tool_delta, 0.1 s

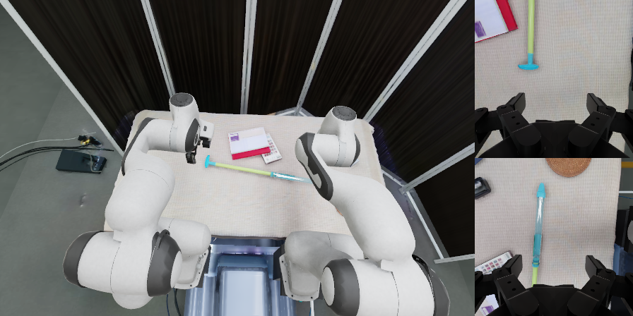R 328 909 459, 1 100 -2, -9 -2 -100, 82. L -157 911 510, 0 100 0, -12 0 -99, 82. Camera 1195, 2 88 47, 100 -2 0

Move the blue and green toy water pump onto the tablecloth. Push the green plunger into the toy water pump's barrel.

R499480547501499504483 L515470544500500502483
